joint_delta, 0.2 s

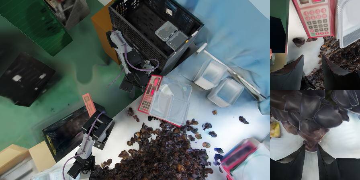R joints -98 61 21 -25 -19 -35, 10 -432 18, 27 -45 -85, -85 -52 0, 22. L joints -37 40 55 -82 -11 -114, 119 140 196, 41 -8 -91, 89 -16 42, 32. Camera 168 -67 1058, -9 21 -97, 91 41 0

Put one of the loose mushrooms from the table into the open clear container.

R502494511480501503499 L500500500500500500499
